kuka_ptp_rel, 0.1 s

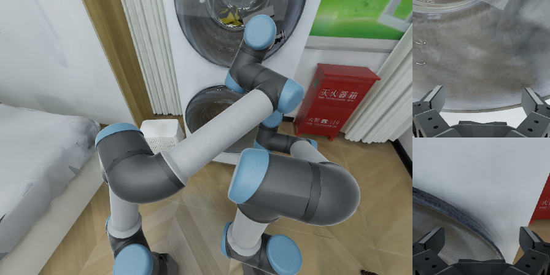R joints -202 -88 121 -183 -89 0, 615 -350 641, 81 -31 -51, -36 -93 0, 85. L joints -239 -70 55 -135 -58 -42, 612 -263 956, 83 -36 -42, -20 -90 38, 85. Camera -110 -4 1231, 68 -2 -73, -6 -100 -3

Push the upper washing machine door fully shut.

R: GRIP(85.0)
L: PTP_REL {A1 0.07, A2 0.13, A3 -0.18, A4 0.03, A5 -0.06, A6 0.04}
L: GRIP(84.9)
